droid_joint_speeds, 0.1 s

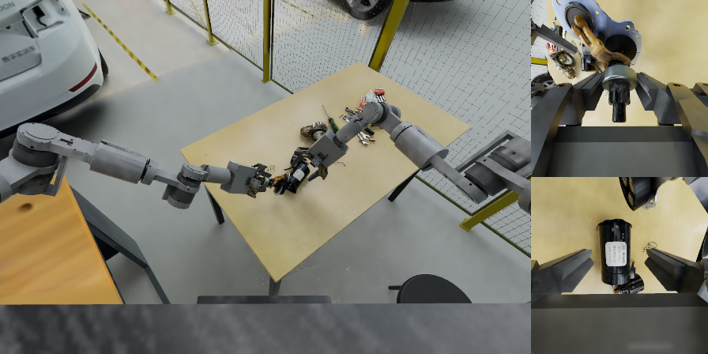R joints 148 -75 -122 -36 67 72 -130, 674 -144 86, 6 45 -89, 54 74 41, 72. L joints 27 76 17 -76 -14 30 -10, 618 -2 98, 41 -52 -75, -71 34 -62, 44. Torso joints 22. Base. Camera 108 -1 869, 57 0 -82, 0 -100 0

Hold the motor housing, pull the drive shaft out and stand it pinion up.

[0.00, 0.00, 0.00, 0.00, 0.00, 0.00, 0.00, 0.00, -0.17, -0.09, 0.28, 0.05, 0.09, -0.35, 0.36, 1.00, 0.000, 0.000, 0.000, 0.00]
